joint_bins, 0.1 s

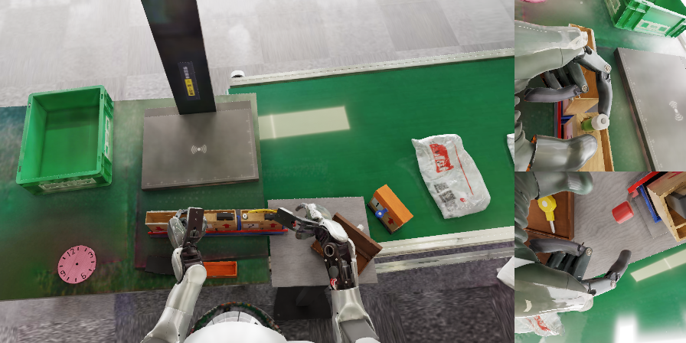R joints -24 -1 6 -89 46 42 23, 451 -172 106, -9 42 -90, 99 -2 -11, 71, tips 23 101 125, 22 183 122, 2 108 56, -15 114 66, -36 110 60. L joints -16 -14 -17 -77 -38 31 25, 478 162 154, 71 -51 -48, -63 -77 -10, 12, tips 21 -117 119, 23 -138 121, 2 -109 60, -15 -115 69, -37 -114 64. Camera 73 -34 1300, 43 -1 -90, -3 -100 -1

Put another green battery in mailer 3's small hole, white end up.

128 128 128 128 128 128 128 205 128 128 128 128 128 128 128 128 128 128 128 128 128 128 128 128 128 128 127 127 127 130 100 128 128 128 128 127 129 128 128 128 128 128 128 128 128 128
